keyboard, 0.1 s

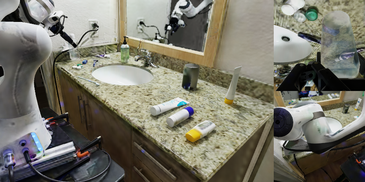R -404 241 1176, 54 78 31, -49 0 87, 61. Camera 373, 1 43 90, 100 -2 0

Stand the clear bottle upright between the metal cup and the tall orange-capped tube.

> d2 r1 s2 x40
